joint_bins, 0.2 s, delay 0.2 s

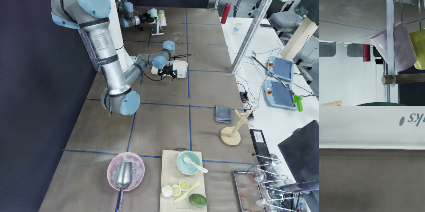R joints 33 -65 102 -87 113 -17, 419 -211 74, 0 1 -100, 99 -13 0, 87. L joints 11 -95 -128 0 -45 -7, 261 484 218, 81 59 -8, -59 81 1, 71. Camera 419 -1130 1006, -4 58 -82, 100 7 0

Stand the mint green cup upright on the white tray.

128 128 128 128 128 128 253 129 128 127 130 130 126 91
